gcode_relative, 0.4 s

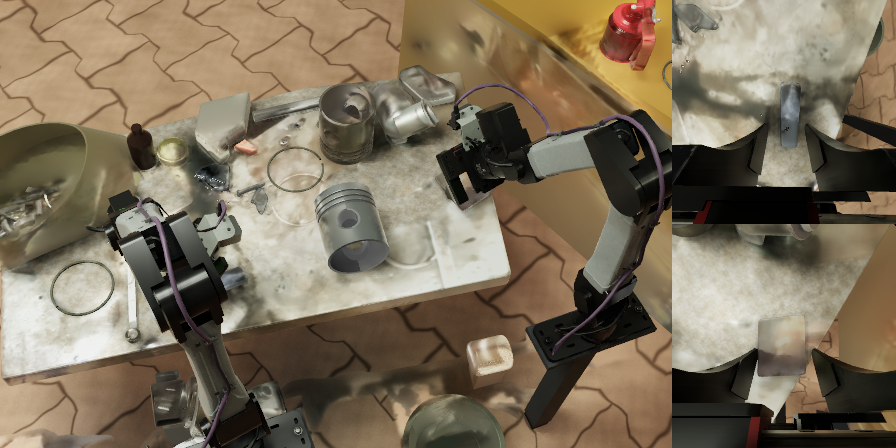R 355 -244 19, 63 15 -76, 23 -97 0, 87. L 313 282 30, 7 -64 -77, -99 -12 1, 58. Camera -417 322 1273, 51 -20 -84, -35 -94 1

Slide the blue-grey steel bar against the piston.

T1 G91 G1 X-0.6 Y2.0 Z1.2 A-0.4 B-0.3 C0.0 S59.8
T2 G91 G1 X-0.3 Y-0.2 Z-0.3 A-0.2 B0.1 C-0.3 S26.1
